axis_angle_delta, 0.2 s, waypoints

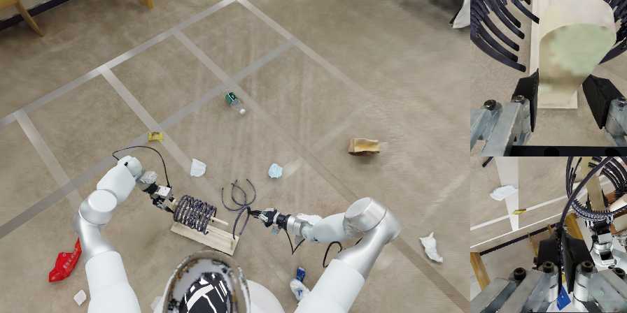R 432 -110 239, 34 83 -44, -76 52 39, 4. L 456 232 164, -33 -56 -76, -93 34 16, 38. Camera 57 -30 1510, 45 0 -89, 3 -100 2

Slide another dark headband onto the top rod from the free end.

right position: -0.6 0.3 0.2; rotation: -0.06 -0.93 0.37 9.2; gripper: 0.0
left position: 0.0 0.0 0.0; rotation: 0.92 0.20 -0.35 0.1; gripper: 0.0
